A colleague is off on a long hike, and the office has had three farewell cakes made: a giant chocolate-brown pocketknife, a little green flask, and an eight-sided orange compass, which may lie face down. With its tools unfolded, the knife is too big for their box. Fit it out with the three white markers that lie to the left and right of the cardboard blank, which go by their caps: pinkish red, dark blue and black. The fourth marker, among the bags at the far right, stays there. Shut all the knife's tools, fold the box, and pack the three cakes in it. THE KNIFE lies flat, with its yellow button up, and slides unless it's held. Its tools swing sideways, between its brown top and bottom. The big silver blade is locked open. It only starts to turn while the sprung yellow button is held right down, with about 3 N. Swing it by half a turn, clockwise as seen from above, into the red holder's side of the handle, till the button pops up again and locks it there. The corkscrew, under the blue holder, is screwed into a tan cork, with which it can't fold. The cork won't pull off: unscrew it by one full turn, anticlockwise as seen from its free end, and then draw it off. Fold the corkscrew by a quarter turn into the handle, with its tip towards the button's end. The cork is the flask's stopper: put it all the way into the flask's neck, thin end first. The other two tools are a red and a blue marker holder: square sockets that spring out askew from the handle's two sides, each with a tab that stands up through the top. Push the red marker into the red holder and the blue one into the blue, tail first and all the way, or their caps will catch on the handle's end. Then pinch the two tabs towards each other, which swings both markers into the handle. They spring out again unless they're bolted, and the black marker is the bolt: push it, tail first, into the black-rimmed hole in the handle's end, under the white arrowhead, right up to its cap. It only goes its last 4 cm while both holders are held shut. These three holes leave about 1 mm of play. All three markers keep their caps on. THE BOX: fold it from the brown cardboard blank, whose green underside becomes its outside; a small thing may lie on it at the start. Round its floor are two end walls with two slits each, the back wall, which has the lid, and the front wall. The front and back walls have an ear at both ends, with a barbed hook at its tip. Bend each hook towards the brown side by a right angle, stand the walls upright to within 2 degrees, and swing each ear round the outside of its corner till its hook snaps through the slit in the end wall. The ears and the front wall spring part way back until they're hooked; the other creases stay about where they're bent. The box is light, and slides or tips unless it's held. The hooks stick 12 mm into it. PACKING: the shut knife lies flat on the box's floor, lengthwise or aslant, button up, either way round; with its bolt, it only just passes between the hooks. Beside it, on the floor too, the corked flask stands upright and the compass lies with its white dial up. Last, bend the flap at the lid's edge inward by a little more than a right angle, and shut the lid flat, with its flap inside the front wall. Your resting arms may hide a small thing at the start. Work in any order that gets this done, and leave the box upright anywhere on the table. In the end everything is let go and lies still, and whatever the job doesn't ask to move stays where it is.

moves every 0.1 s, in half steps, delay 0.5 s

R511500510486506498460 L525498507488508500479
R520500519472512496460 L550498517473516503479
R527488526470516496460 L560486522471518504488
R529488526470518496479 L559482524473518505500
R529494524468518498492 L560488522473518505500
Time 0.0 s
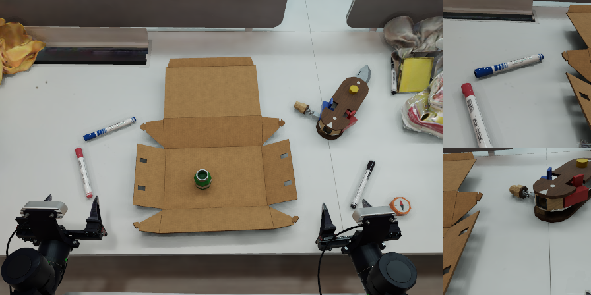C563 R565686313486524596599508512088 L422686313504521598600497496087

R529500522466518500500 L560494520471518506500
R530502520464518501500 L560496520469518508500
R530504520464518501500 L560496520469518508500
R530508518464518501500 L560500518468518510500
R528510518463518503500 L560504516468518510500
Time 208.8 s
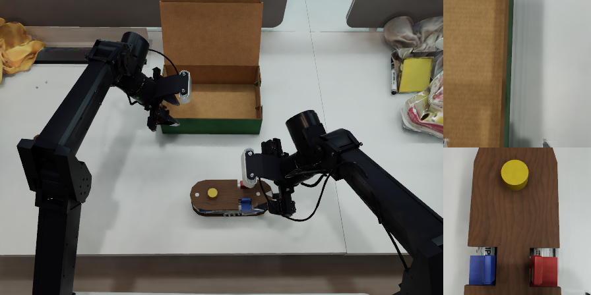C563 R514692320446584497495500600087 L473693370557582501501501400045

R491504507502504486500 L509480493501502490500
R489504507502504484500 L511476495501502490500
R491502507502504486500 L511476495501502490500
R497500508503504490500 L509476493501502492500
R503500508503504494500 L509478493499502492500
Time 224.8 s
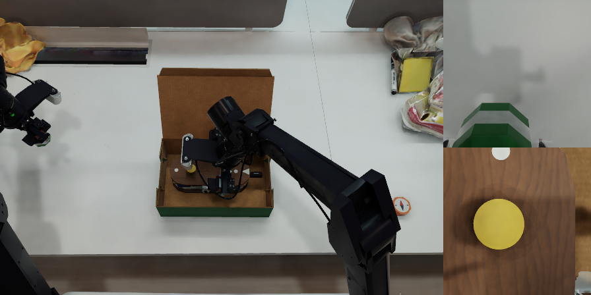C563 R490703336461592502501498600082 L396689349508599509584498445040

R516476488495500495500 L541496483504482501490
R516468488495500495500 L550496474504478501490
R516456488 L569494467502476500490
R514474488 L543494481504482501490
R536496485495508493486 L539498481502480500490
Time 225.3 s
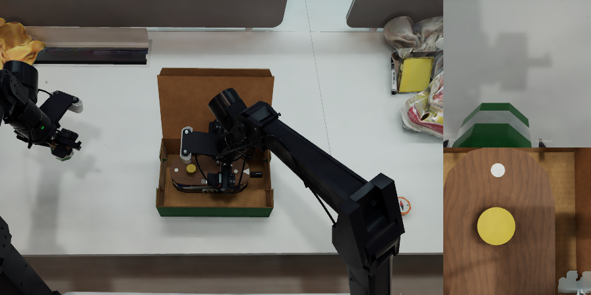C563 R491695337460592503501497600080 L411688340506599509592498461040

R559508484495518491486 L550498474502476500490
R570506487495526489493 L567496464502476500490
R547506494497520490500 L543496479504482501490
R547508492497520490500 L539498481502480500490
R560510490495524489500 L552498475502476500490
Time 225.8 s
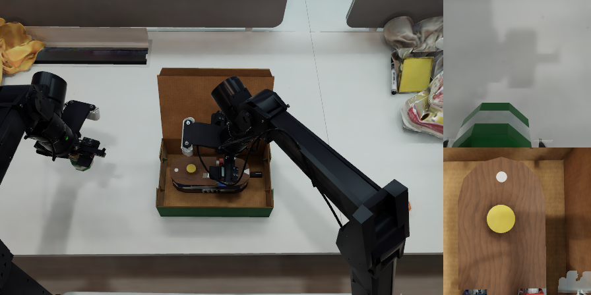C563 R493688335460592503502497600074 L422688334504599510597499476040

R568508487495528489500 L567498464502474500490
R549508494497520490500 L541498477502482500490
R549508492497520490500 L541500491502490500490
R560510488495524489500 L557500495
R572508487495530489500 L575500494
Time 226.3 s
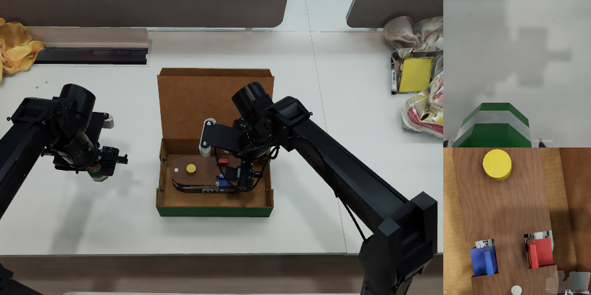C563 R505687334464593508518499598067 L435687326502599511600499491040

R574508488493530489500 L575502496
R573508485493530489500 L575502496
R573510483491530489500 L573502496
R573512483491530489500 L573500498
R575514484492530487500 L573500496
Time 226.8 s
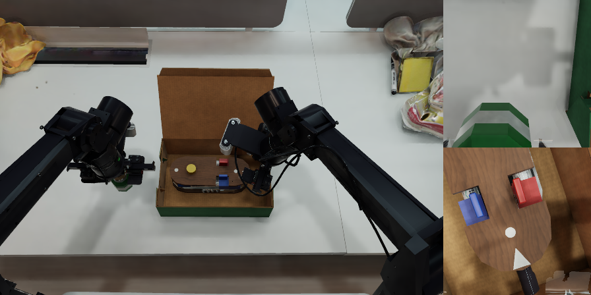C563 R517686332470594514537498593067 L450687322502599511600498497040

R573514481492530487500 L571500493
R573514481489530489500 L571502493
R573514479489530490500 L571502495
R573516479489528490500 L571502493
R578516478489530489500 L541500495
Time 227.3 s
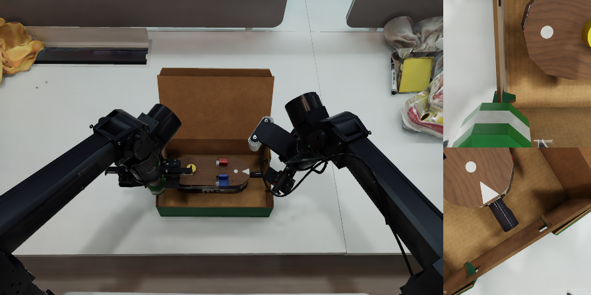C563 R530686331476596517555499583067 L466688321502599511600498497040

R583518479487534488500 L512498500
R569516479489528490500 L497498504
R570518477487528490500 L497498504
R576520476487532492500
R570520477487528492500
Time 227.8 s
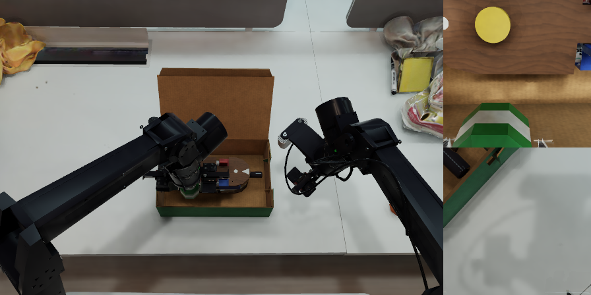C563 R547687329484597519574499567067 L485689319502599511600498497040

R568520477487528492500
R574522475487530492500
R566520476487526492500
R566520476487528494500
R572524475485532494500
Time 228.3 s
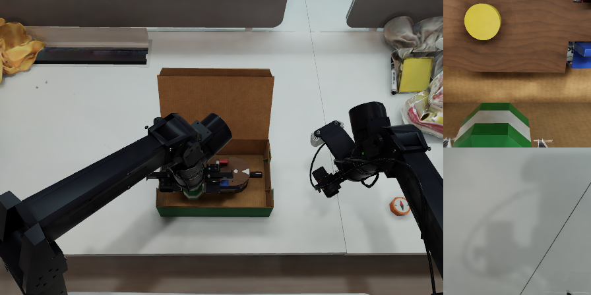C563 R563688327492598517588499547067 L484689319502599511600499498040

R564526474484528496500
R562526474484526496500
R570526473484530496500
R560524474484526496500
R560522476484526498500
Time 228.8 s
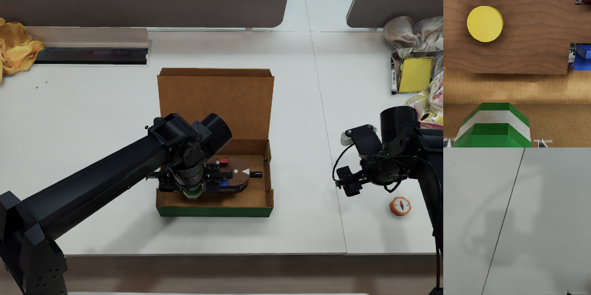C563 R579691325497599514597499525067 L484689319501599512600499498040

R562522476486526498500
R560522476486526498500
R535516480488516498500
R529514482488514498500
R529514482488514498500
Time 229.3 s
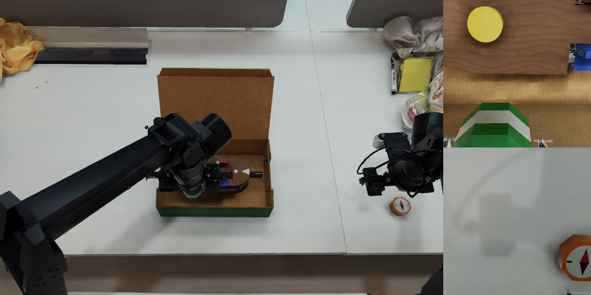C563 R593694323500600509600499504067 L484689319501599512600499498040

R529514480488514498500
R523512479488510500500
R519512480488508500500
R517512480490508501500
R515512480490508501500
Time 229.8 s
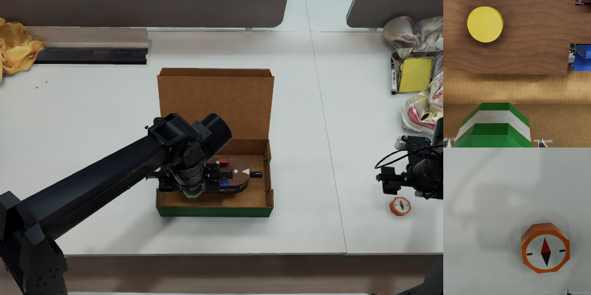C563 R602696322501600505599500489067 L484689319501599512600499498040

R516512482490508499500
R515512482490508501500
R510510483490506499500
R504510482490502499500
R500510484490500499500
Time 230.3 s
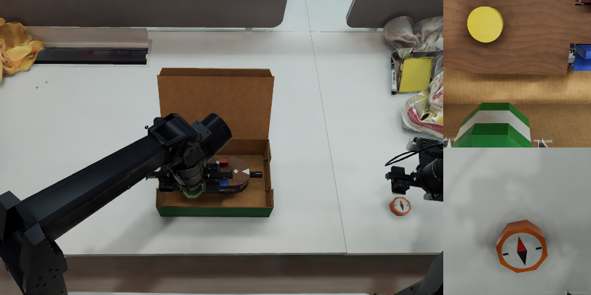C563 R607697321501600504598500482067 L484688319501599512600499498040

R500510484490500499500
R500510484490500501500
R500508484490500501500
R498508484492500499500
R498508484492500499500
